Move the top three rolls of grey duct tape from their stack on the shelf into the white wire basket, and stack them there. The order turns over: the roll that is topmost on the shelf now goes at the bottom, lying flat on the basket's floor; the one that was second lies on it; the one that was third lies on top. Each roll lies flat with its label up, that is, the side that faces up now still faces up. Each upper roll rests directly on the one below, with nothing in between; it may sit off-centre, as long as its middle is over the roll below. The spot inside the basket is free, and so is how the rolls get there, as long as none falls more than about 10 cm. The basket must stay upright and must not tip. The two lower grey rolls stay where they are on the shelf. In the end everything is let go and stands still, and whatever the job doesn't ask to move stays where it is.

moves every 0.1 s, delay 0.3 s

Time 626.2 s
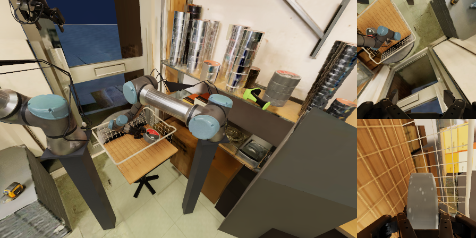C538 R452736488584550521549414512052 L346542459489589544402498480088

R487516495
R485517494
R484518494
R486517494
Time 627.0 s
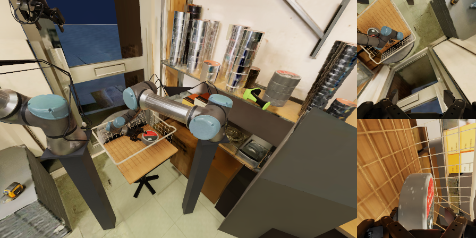C538 R447740487584550521549413512088 L346542459489589544402498480088

R483487494
R483474493
R501456493495499501500
R517441493491499502500
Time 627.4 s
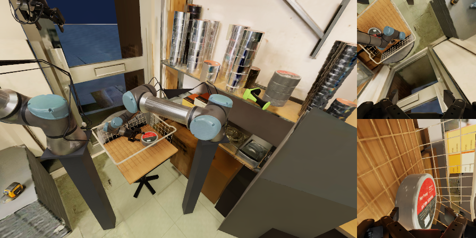C538 R442741486584550521549413512088 L346542459489589544402498480088

R537432493487498502500
R552428493484498502500
R544444495487498502500
R550444494486498502500
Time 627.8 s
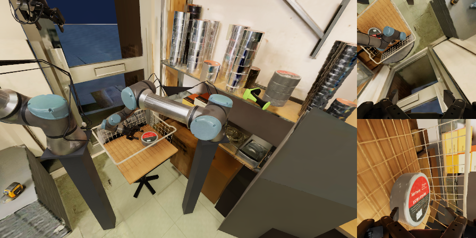C538 R441732484584551520549414515088 L346542459489589544402498480088

R555444494485497502500
R563441494484496502500
R570437494483496503500
R556452495487497502500
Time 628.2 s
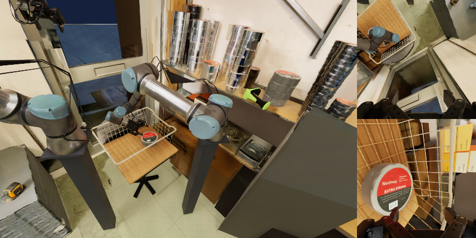C538 R451719483583554516550417524088 L346542459489589544402498480088

R559452495487497503500
R561451495487496503500
R568448495486496504500
R575444495485495504500
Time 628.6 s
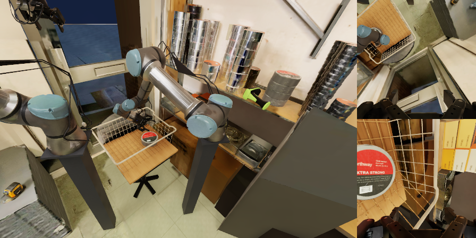C538 R467703482581557511550422538088 L346542459489589544402498480088

R559456496488496504500
R561456495488496504500
R563454495488495504500
R570450495487495505500
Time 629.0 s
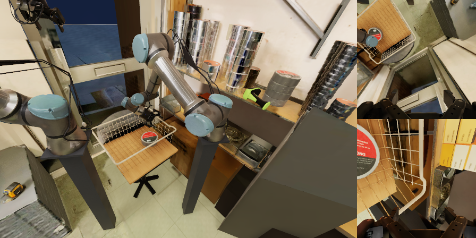C538 R482691481579561507551428548088 L346542459489589544402498480088

R576446495486494505500
R560458496489495504500
R561456495489495504500
R563455495489495505500
